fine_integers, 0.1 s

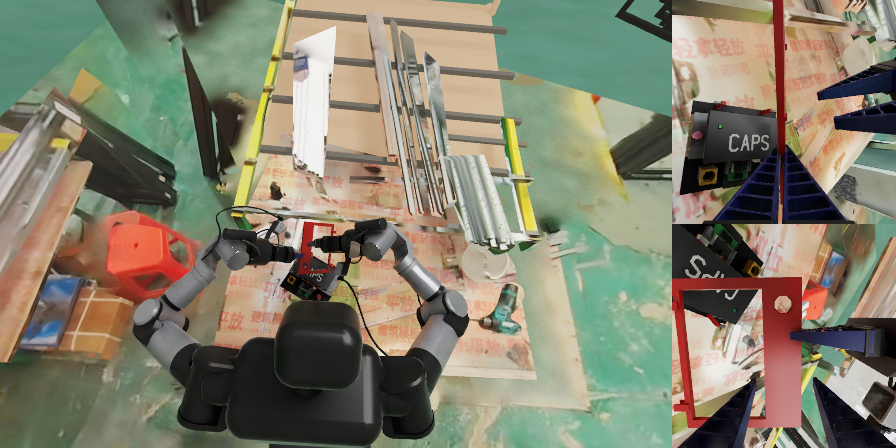R 436 28 272, 10 71 -70, -28 70 66, 57. L 413 76 237, 28 -69 -66, -33 -72 61, 6. Camera 10 -49 1379, 42 1 -91, 5 -100 1
43596,2799,27192,-3341,27072,11024,5700,41254,7634,23687,23349,-2731,5000,603

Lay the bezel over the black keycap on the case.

42659,950,26658,-2474,27504,11372,7628,41126,7655,24248,23583,-4011,5550,0
